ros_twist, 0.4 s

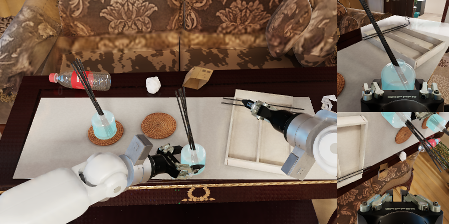R 675 -179 216, 82 41 -40, -11 80 59, 15. L 643 -52 36, 51 -70 -49, -81 -59 0, 68. Camera 8 -3 886, 69 2 -72, 1 -100 -2

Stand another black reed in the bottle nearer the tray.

right_twist: {linear: {x: 0.045, y: -0.109, z: -0.064}, angular: {x: 0.47, y: 0.28, z: -0.45}}
right_gripper: {position: 0.016}
left_twist: {linear: {x: 0.000, y: 0.000, z: 0.000}, angular: {x: 0.00, y: 0.00, z: 0.00}}
left_gripper: {position: 0.058}
